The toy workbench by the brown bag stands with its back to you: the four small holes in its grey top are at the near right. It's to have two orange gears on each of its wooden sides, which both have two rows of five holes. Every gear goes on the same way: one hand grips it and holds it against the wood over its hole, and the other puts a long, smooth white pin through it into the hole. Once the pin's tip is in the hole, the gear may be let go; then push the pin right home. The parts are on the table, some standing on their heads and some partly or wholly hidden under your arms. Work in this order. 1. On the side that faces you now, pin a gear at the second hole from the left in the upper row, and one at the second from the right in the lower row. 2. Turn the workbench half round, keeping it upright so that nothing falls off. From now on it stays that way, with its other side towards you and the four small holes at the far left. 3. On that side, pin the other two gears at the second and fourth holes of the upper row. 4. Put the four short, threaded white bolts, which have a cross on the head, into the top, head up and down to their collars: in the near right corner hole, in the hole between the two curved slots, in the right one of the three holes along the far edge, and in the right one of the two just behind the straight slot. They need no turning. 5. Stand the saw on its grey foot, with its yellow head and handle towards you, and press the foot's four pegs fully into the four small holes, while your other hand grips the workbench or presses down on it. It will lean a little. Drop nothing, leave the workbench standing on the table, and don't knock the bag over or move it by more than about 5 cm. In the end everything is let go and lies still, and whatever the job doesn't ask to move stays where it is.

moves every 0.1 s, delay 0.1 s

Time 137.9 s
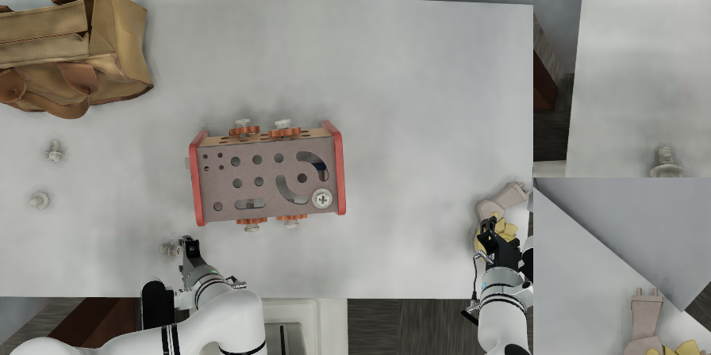C597 R607692202543585531572489431050e614610147 L461702188462593501502500600045e443612181

L492516500
L493516499
L498513499
L501510498
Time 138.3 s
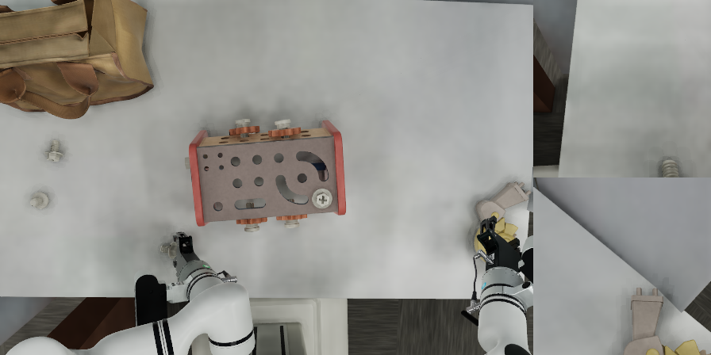C597 R607692202543585531572489431050e614610147 L458708188462593501502500600045e441614179

L501509498
L501505499500500500483
L501502498500500500483
L501501499500501500490
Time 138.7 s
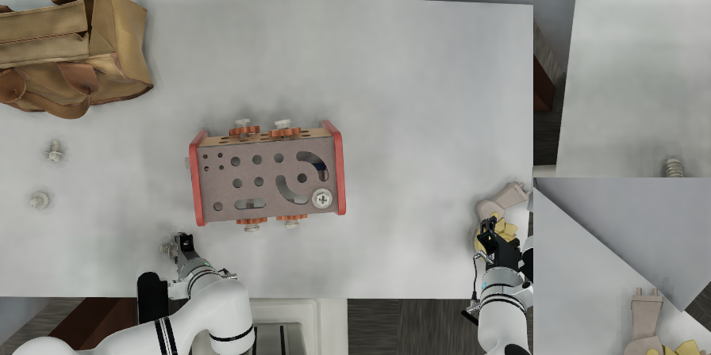C597 R607692202543585531572489431050e614610147 L458711188462593501502500600036e441615178

hold
L501500499
L502500499
L502499499499500500486
L501498499499500500486
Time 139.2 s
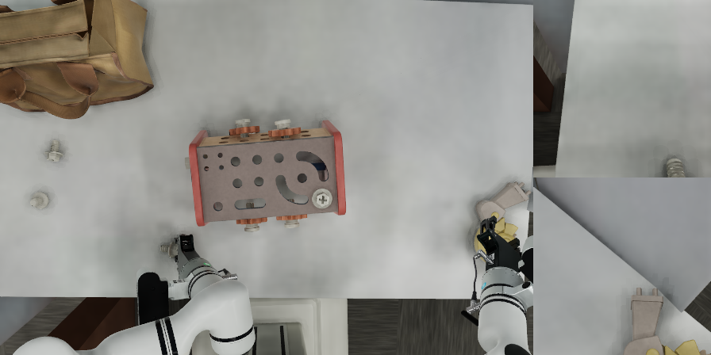C597 R607692202543585531572489431050e614610147 L458711188462593501502500600031e441615178

L501487499500500499487
L501476499500500499487e494486510
L498484502500500501487e497488508
L498494504
